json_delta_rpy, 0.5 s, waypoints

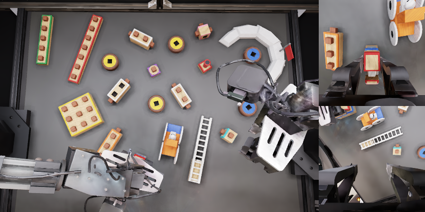R 2 -171 256, -20 28 -94, 76 -56 -32, 50. L -57 58 64, 1 0 -100, -38 -92 0, 31. Camera 3 0 712, 14 0 -99, 0 -100 0

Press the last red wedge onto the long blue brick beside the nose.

{"right": {"position": {"x": 0.0, "y": -0.1, "z": 0.2}, "grip": 0.89}, "left": {"position": {"x": 1.6, "y": 0.6, "z": -1.4}, "rotation": {"roll": -0.1, "pitch": -0.2, "yaw": 0.7}, "grip": 0.00}}
